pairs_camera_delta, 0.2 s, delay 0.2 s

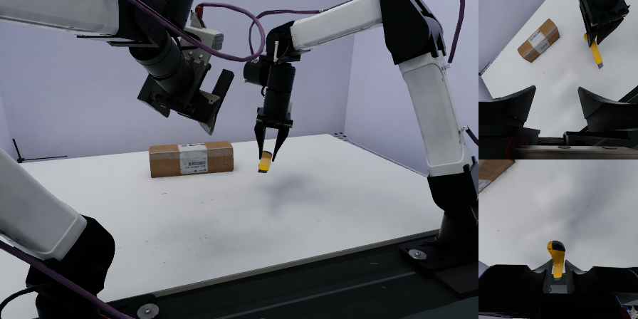R 64 -11 761, -14 92 37, 98 18 -9, 24. L -94 -80 620, 22 22 95, 89 36 -29, 95. Camera 355, 0 -94 -34

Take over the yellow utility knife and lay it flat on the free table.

R: position x=-26 y=-22 z=-29 rotation rx=+1.1 ry=+12.1 rz=+9.7 grip=-24 | L: position x=+47 y=+25 z=+2 rotation rx=-1.0 ry=+4.9 rz=+3.2
